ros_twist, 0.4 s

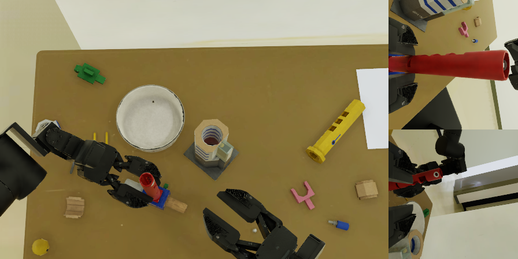R 258 -68 233, 70 70 -12, 68 -71 -19, 33. L 318 62 109, -42 -76 -50, -87 49 0, 28. Camera 154 -16 1156, 27 -3 -96, -10 -100 0

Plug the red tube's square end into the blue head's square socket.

right_twist: {linear: {x: 0.000, y: 0.000, z: 0.000}, angular: {x: 0.00, y: 0.00, z: 0.00}}
right_gripper: {position: 0.034}
left_twist: {linear: {x: 0.001, y: -0.001, z: -0.019}, angular: {x: 0.00, y: 0.00, z: 0.00}}
left_gripper: {position: 0.000}
